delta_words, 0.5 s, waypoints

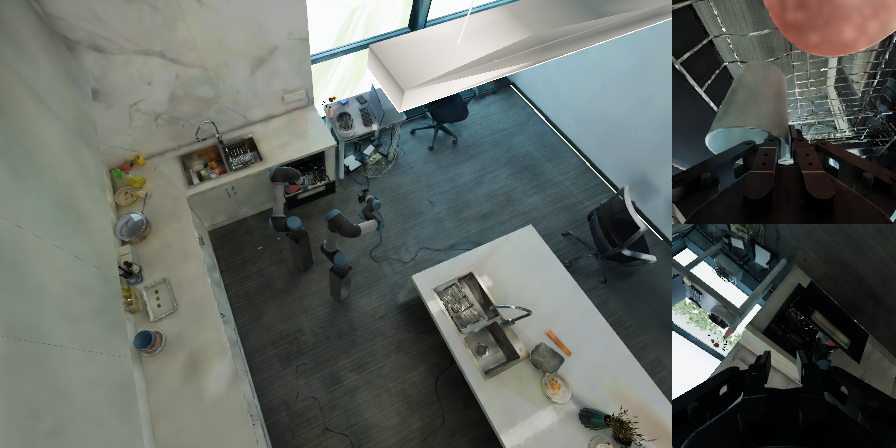R 208 2392 1509, -38 56 74, -55 51 -66, 31. L -337 2801 1919, 55 82 14, -25 0 97, 9. Camera 2987, 0 89 45, 100 0 0

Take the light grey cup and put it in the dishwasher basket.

R right 0 open 1 L down 15 away 2 tipaway 0 close 8
